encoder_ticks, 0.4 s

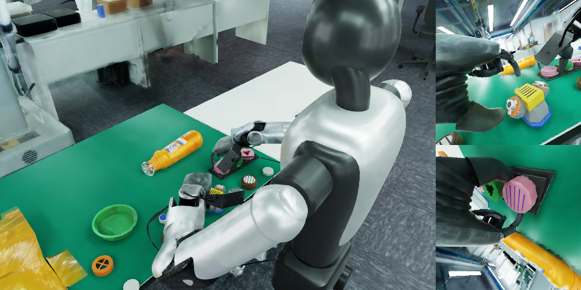R joints -42 -11 42 -52 57 27 0, 487 -158 36, 3 -3 -100, 95 33 2, 57, tips 45 110 112, 39 159 138, 23 110 67, 1 114 69, -21 114 67. L joints -40 20 -66 -79 -51 -7 -9, 372 46 99, 16 -34 -93, -74 58 -34, 68, tips 68 -91 133, 74 -150 141, 47 -101 73, 25 -111 71, 5 -114 70. Camera -179 653 886, 53 -62 -58, -76 -65 0
1569,1928,2523,1452,2697,2350,2054,57,45,110,112,39,159,138,23,110,67,1,114,69,-21,114,67,1597,2279,1296,1151,1465,1971,1949,68,68,-91,133,74,-150,141,47,-101,73,25,-111,71,5,-114,70

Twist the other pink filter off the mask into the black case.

1568,1932,2525,1467,2700,2336,2049,68,41,102,119,39,159,138,23,110,67,1,114,69,-21,114,67,1597,2279,1296,1151,1465,1971,1949,66,68,-90,133,74,-150,141,47,-101,73,25,-111,71,5,-114,70
